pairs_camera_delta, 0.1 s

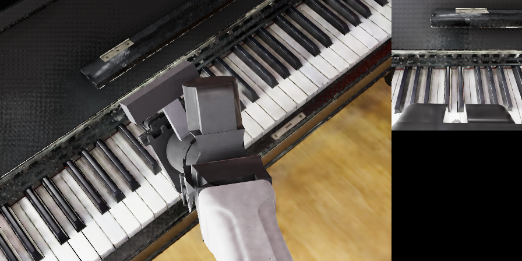R -27 41 760, -42 -19 89, 79 -55 26, 0. Camera 751, 0 -47 -89

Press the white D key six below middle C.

position x=+3 y=+24 z=+25 rotation rx=-3.0 ry=-0.4 rz=-0.9
